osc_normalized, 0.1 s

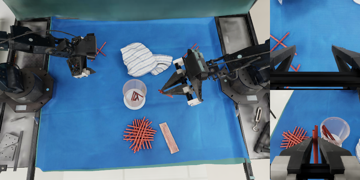R -88 -84 224, -20 84 -51, 98 21 -3, 8. L 77 180 119, 12 -47 -88, -99 -3 -12, 67. Camera -271 28 795, 32 -2 -95, -4 -100 1

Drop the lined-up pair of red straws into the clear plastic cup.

[0.019, 0.050, 0.033, 0.061, 0.005, -0.013, 1.00, 0.024, 0.028, -0.025, 0.041, 0.010, 0.018, -0.99]
